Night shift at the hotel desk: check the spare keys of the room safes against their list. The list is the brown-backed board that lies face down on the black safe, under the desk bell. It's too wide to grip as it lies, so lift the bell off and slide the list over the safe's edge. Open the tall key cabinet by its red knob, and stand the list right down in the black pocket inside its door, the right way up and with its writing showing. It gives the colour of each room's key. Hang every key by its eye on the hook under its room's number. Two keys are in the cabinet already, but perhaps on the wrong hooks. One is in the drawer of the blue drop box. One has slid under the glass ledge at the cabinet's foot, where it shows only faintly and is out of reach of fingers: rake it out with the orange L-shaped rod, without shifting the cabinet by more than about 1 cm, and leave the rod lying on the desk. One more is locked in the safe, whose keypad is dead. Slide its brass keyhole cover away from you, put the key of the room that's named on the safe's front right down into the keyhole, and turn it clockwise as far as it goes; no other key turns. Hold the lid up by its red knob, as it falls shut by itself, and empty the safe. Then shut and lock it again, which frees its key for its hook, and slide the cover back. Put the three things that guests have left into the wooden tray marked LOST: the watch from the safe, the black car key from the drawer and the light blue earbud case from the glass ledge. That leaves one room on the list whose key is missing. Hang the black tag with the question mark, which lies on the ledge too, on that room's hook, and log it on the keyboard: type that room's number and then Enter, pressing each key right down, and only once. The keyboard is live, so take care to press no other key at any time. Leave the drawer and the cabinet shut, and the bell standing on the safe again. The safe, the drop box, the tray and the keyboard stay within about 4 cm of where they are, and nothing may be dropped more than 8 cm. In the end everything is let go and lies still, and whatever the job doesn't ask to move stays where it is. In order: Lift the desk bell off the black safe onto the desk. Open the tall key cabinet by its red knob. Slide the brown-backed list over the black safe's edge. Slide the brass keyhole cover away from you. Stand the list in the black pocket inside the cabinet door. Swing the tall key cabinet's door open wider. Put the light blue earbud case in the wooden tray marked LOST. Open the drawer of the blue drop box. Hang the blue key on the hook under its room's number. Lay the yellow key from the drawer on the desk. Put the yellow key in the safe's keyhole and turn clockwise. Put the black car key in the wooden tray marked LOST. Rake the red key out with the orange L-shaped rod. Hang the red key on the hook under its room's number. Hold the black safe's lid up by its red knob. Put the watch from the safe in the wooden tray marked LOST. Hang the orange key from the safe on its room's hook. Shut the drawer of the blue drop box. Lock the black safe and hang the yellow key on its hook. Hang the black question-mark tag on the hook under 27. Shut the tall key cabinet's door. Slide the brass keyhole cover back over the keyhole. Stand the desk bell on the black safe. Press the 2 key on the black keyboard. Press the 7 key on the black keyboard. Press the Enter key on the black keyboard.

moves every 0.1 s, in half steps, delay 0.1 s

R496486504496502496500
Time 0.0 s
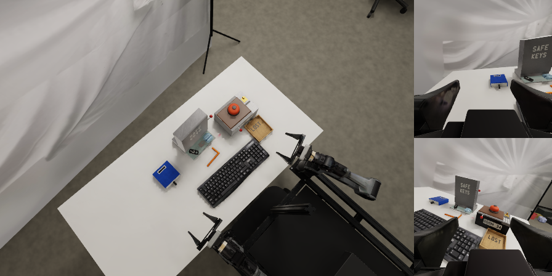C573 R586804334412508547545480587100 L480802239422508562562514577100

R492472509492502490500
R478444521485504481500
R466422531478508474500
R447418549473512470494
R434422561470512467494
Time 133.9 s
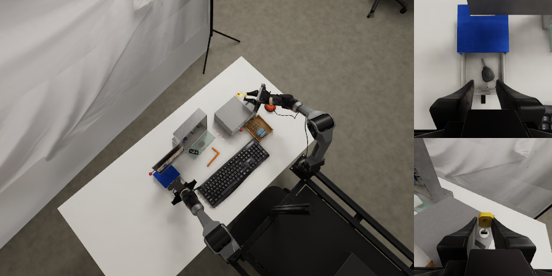C573 R547821405415542533531488594025 L458847279473593526570501572042

R497518503
R497516500
R500516497
R501516496
R503518494497502494490
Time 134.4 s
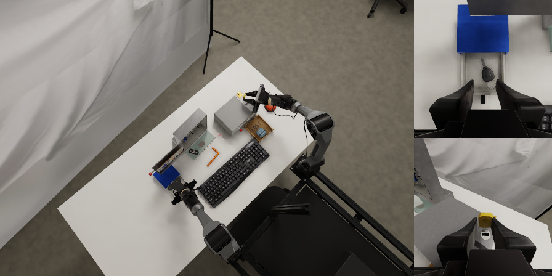C573 R545822405415542533531488594025 L458847279473593526570501572042

R504522496494502495490
R506526497493502496490
R508528500491502498490
R508530500491502498490
R507532501490502499490
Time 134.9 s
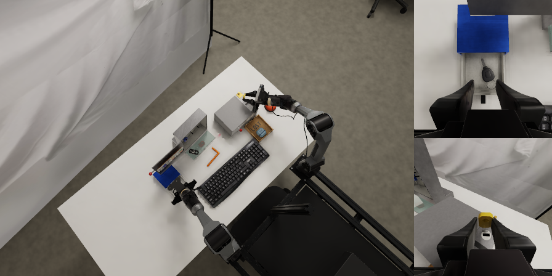C573 R545822404415542533531488594025 L458847279473593526570501572042

R509530502487502502490
R509530505487500502490
R509534508485502502490
R509538508486502501490
R512542508486502498490
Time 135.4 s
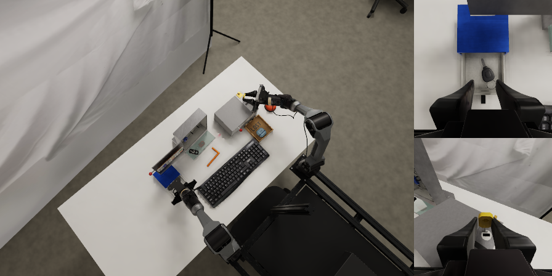C573 R545823405413540531531494595025 L458847279473593526570501572042

R512540505488500495490
R511540502490502493490
R513540501494502492490
R513540501494502492490
R511540499494502492490
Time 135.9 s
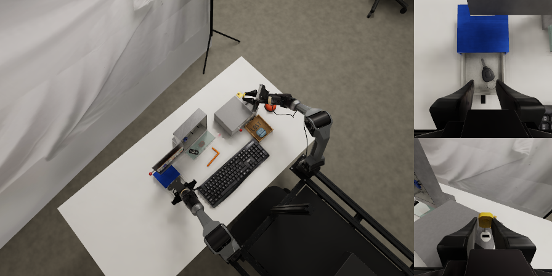C573 R545823406412538530531498595025 L458847279473593526570501572042

R511540499494502492490
R511538499494502492490
R511536499494502492490
R510532498494502492490
R507530498495502493490
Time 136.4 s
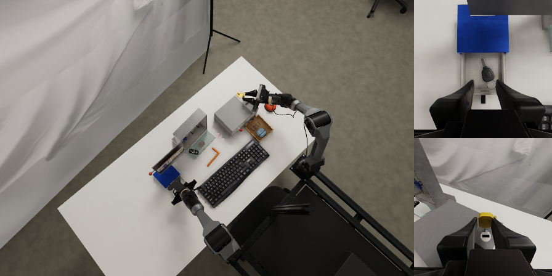C573 R545823406412537529531499595025 L458847279473593526570501572042

R507530498495502493490
R507530498497502492490
R507530498497502492490
R508530500495502493490
R507530498495502493490
R507530498497502492490
R507530498495502490490
R507530498495502490490
R507526498495502493490
R508520500497502492490
R508518500497502492490
R507514498497502492490
R507510498497502492490
R508508500497502492490
R507510498497502492490
R507514498498502493490
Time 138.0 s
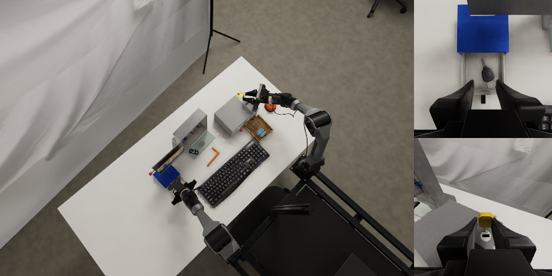C573 R545823406412538528531500595025 L458847279473593526570501572042

R507518498498502493490
R507520498500502492490
R507522498497502492490
R506526500497502492490
R506528500497502492490
R506530500498502490490
R506530500498502490490
R506530500498502490490
R506530500498502490490
R506530500498502490490
R506530500497502492490
R506530500497502492490
R506530500498502490490
R506530500498502490490
R506530500498502490490
R506530500497502492490
R506530500497502492490
R506530500498502490490
R506530500498502490490
R506526500497502492490
R506522500497502492490
R506518500497502492490
R506514500498502490490
R506510500498502490490
R506506500497502492490
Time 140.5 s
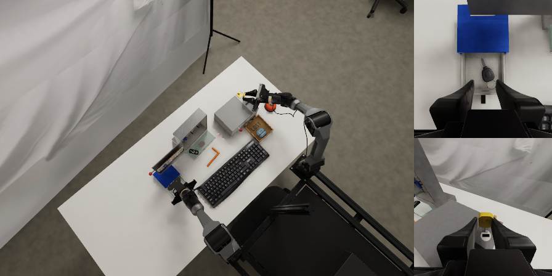C573 R545823406412539528530500595025 L458847279473593526570501572042

R506510500498502493490
R507514498498502493490
R507518498500502492490
R506520500500502492490
R506524500500502492490
R506526500498502493490
R504528498498502490490
R506532500498502490490
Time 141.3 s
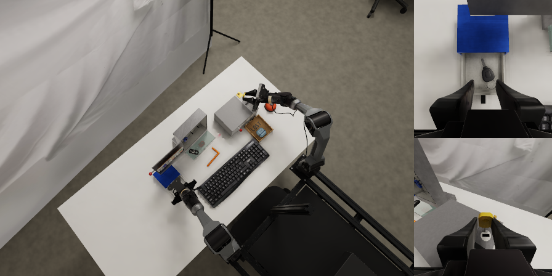C573 R545823406413540528530500595025 L458847279473593526570501572042

R506532500497504492490
R506530500497504492490
R506530500498504490490
R506530500498504490490
R507532501497504492490
R507532501497504492490
R507530501498504490490
R507530501498504490490
R507532501497504492490
R507532501497504492490
R508532500497504492490
R507532498497504492490
R506532500497504492490
R506522500497504492490
R507512498495504490490
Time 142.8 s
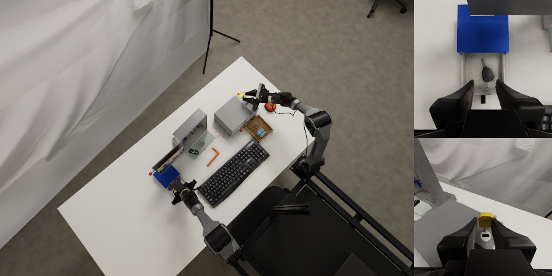C573 R545823406413540528530499595025 L458847279473593526570501572042

R508504500495504490490
R507496501497504492490
R507488498498502493490
R506480497
R507476495508502494490
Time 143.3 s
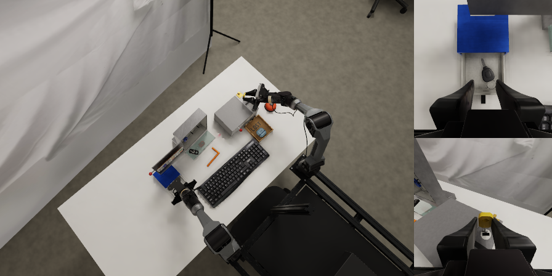C573 R545823406414544528531500595025 L458847279473593526570501572042

R508472494517500496490
R507468490520500499490
R509464490521500500490
R510464492514502502490
R507468498510502504490
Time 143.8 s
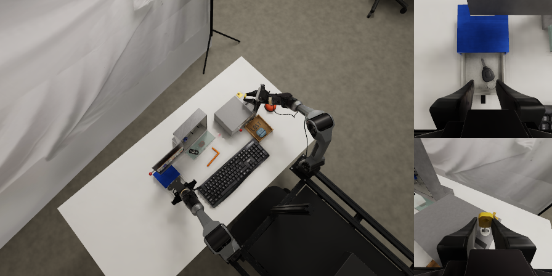C573 R547823405417546531531491595025 L458847279473593526570501572042

R501470501506502505490
R501470501505502507490
R501470501505502507490
R500470500503502506490
R497470500503500506490
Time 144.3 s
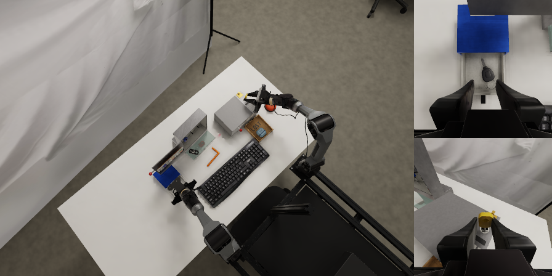C573 R548823405418546533531489594025 L458847279473593526570501572042

R494476500
R494484500
R496488499
R496488499
R496490499
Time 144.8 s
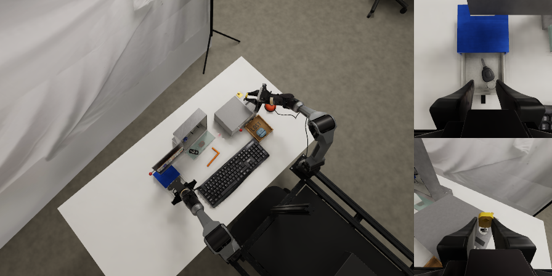C573 R548821405417545534532488594025 L458847279473593526570501572042

R496494502
R497496500
hold
hold
hold
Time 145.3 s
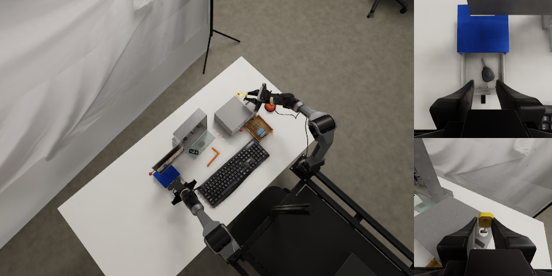C573 R548819405417544533532488594025 L458847279473593526570501572042

R500506500
R499510501
R499514501
R499520501
R499522501
R500524500
R500524497
R500524497
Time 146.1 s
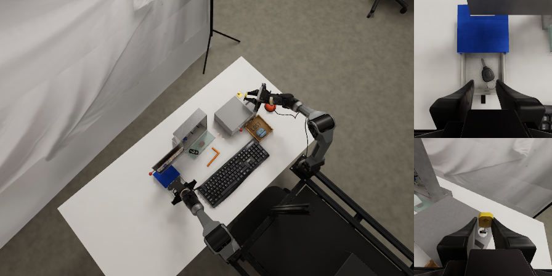C573 R547821406416543534532488594025 L458847279473593526570501572042

R497522497
R496520496
R494518495
R493516496
R493516493
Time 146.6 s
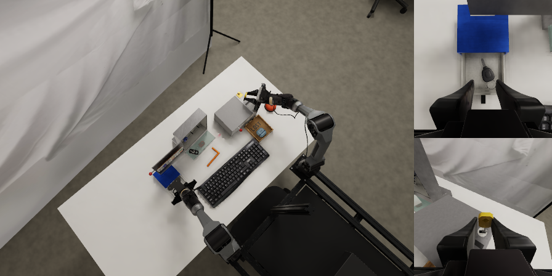C573 R547822406416543534532488594025 L458847279473593526570501572042

R492516490
R495514490
R498516487
R501522490
R501524493496500496490
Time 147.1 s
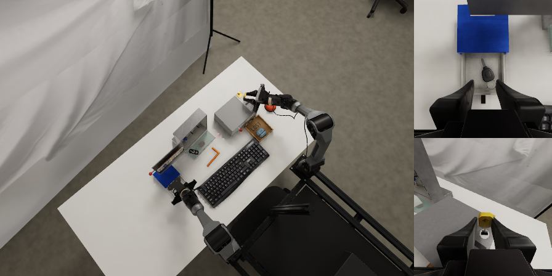C573 R546822405416542534532488594025 L458847279473593526570501572042

R501524496494500497490
R503526497491500498490
R504528498490500499490
R503528500490500502490
R503530503490498502490
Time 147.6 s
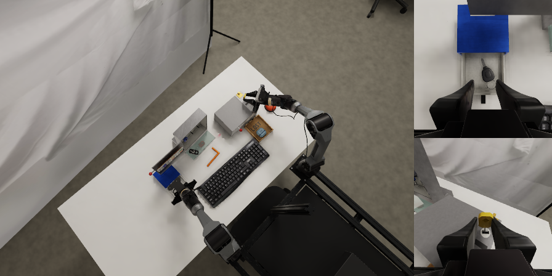C573 R546823405416543533532491594025 L458847279473593526570501572042

R503534503489498501490
R503536506489500501490
R505540507489500498490
R503540506493500496490
R502538504494500495490
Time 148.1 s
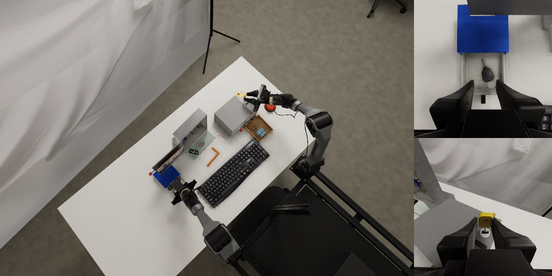C573 R547823406413539530532498595025 L458847279473593526570501572042

R502540504497500492490
R500540503497502492490
R500538503498502490490
R501540501497502489490
R500540503497502489490
R500538503497502492490
R500536500497500492490
R500536500497500492490
R500534500497500492490
R500534500497500492490
R500536500497500492490
R500536500497500492490
R500534500497500492490
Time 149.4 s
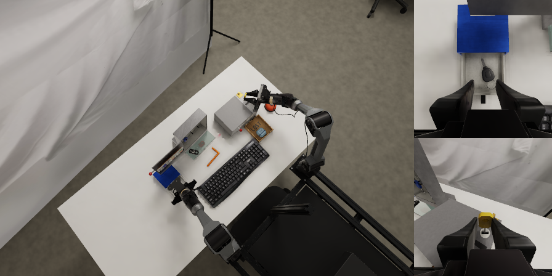C573 R546823406412538529531499595025 L458847279473593526570501572042

R501536499497502492490
R501536499497502492490
R501536499497500492490
R501526499497500492490
R503516500497502492490
R503508500497502492490
R501500499497502492490
R503492500500500492490
R503484497501500493490
R507480495507500493490
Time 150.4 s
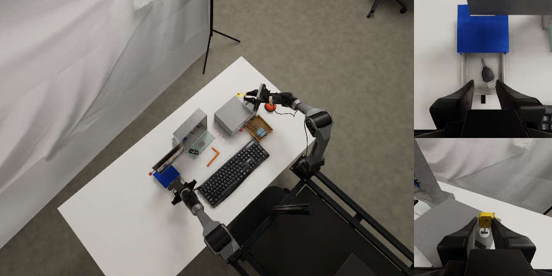C573 R546824407414542529532500595025 L458847279473593526570501572042

R508476494512500492490
R508478491517500491490
R508484488517500491490
R508492488512500492490
R505496491507500495490
